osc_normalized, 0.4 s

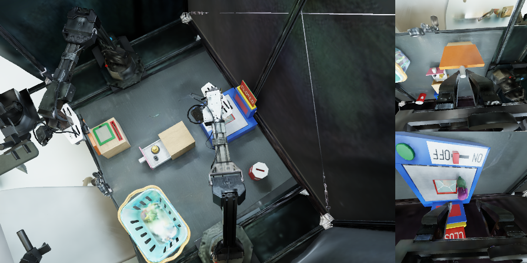R 286 44 147, 30 17 -94, -12 98 14, 60. L -235 175 227, 10 1 -100, 0 100 1, 14. Camera -33 -301 1193, 15 26 -95, 86 -50 0

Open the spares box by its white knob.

[0.000, 0.000, 0.000, 0.000, 0.000, 0.000, -1.00, -0.132, 0.008, -0.010, 0.000, -0.106, -0.001, 0.64]
